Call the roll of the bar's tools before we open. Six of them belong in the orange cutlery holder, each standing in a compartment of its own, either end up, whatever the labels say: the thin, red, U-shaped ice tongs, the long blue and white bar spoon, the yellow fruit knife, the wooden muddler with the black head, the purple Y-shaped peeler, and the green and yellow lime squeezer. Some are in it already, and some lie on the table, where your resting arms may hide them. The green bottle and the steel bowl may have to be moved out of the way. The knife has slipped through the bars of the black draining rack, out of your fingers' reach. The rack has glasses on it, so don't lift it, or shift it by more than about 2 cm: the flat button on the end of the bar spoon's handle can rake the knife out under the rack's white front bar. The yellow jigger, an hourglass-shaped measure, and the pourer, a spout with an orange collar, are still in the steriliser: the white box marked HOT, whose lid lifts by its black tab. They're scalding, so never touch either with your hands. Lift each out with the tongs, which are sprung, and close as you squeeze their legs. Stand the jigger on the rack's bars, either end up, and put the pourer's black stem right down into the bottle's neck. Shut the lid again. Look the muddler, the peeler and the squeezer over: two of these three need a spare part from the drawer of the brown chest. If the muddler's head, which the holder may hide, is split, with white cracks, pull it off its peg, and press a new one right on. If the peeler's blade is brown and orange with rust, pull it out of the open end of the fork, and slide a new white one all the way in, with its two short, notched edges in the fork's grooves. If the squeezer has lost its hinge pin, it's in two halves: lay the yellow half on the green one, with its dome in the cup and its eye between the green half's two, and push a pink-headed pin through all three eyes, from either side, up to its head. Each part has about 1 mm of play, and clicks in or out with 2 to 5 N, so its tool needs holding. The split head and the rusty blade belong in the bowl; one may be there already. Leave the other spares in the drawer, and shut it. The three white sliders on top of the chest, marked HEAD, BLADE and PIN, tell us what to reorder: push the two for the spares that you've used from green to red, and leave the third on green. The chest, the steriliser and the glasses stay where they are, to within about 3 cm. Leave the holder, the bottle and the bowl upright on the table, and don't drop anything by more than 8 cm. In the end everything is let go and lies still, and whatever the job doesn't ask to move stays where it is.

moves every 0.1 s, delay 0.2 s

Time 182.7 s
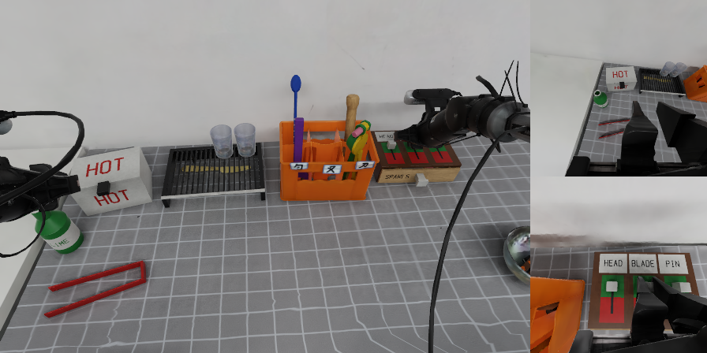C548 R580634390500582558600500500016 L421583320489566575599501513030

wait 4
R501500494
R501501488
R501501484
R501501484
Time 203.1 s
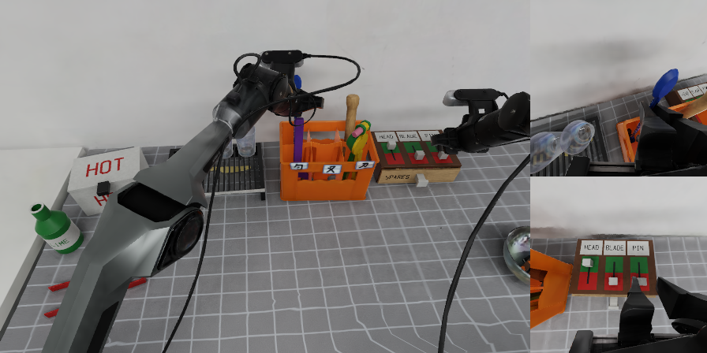C548 R593628379499581558600501501034 L511611396530567567594488469006

L499499500500500500495
hold
hold
L501493498502500500495
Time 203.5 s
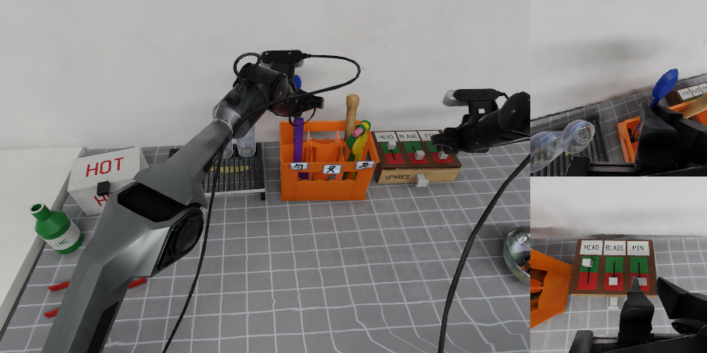C548 R593628379499581558600501501034 L511611396530568567594488469006

L501487496503500500495
L501475493506500500495
L502465490509500500495
L503455487511500499495
L503449486513500499495
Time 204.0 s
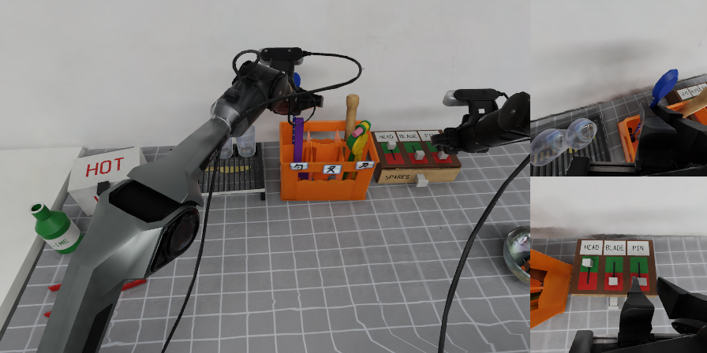C548 R593628379499581558600501501034 L510608395529566569595491469006

L503443485515500499495
L502440484516500499495
L502437482517501500495
L502435481518501500495
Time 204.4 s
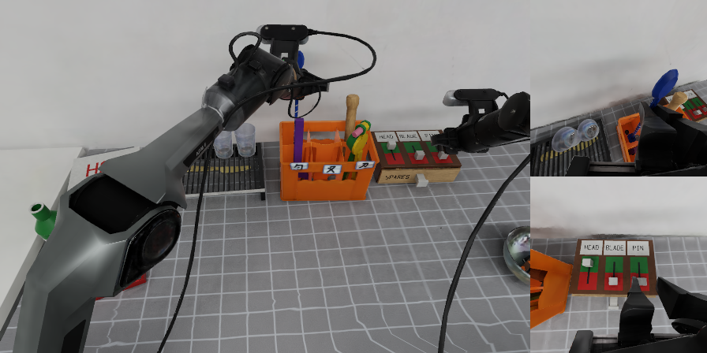C548 R593628379499581558600501501034 L511592390529556577595495468006

L503434479518504503495
L504433477518507506495
L503439476517509510495
L502446475516509511495
